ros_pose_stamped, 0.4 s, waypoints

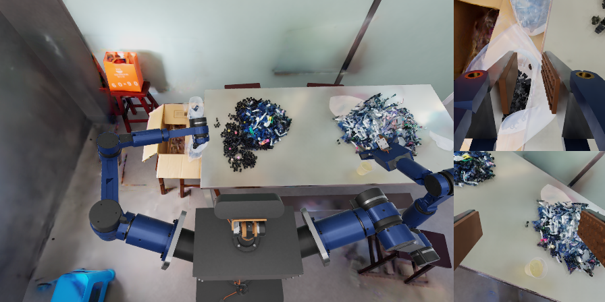R 321 -505 383, 80 -1 -60, 29 -87 40, 75. L 586 202 66, 61 14 -78, 20 -98 -2, 21. Camera -177 42 1191, 50 1 -86, -1 -100 -2
right_pose: {position: {x: 0.3212, y: -0.5050, z: 0.3832}, orientation: {x: 0.866, y: 0.227, z: 0.430, w: 0.116}}
right_gripper: {position: 0.0753}
left_pose: {position: {x: 0.5856, y: 0.2018, z: 0.0662}, orientation: {x: -0.939, y: -0.093, z: -0.328, w: 0.041}}
left_gripper: {position: 0.0209}

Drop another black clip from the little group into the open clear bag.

right_pose: {position: {x: 0.3211, y: -0.5047, z: 0.3831}, orientation: {x: 0.866, y: 0.227, z: 0.430, w: 0.116}}
left_pose: {position: {x: 0.6817, y: 0.1094, z: 0.0638}, orientation: {x: -0.962, y: 0.085, z: -0.259, w: -0.017}}
left_gripper: {position: 0.0222}
